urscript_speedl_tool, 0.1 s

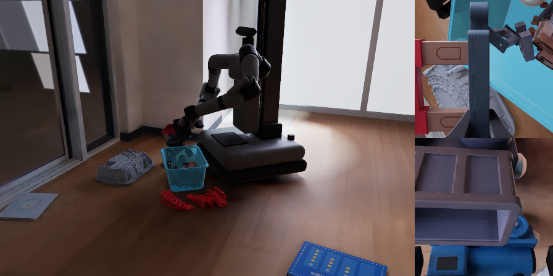R -219 874 2071, -41 89 17, -39 -1 -92, 85. L -145 636 1771, -26 75 60, 37 66 -66, 11. Base. Camera 908, 0 34 94, 100 0 0

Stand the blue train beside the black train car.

speedl(in_tool([0.000, 0.000, 0.000, 0.00, 0.00, 0.00]), a=5) # right
rq_move(1) # right
speedl(in_tool([0.000, 0.000, 0.000, 0.00, 0.00, 0.00]), a=5) # left
rq_move(255) # left
set_base([0.000, 0.000, 0.00])
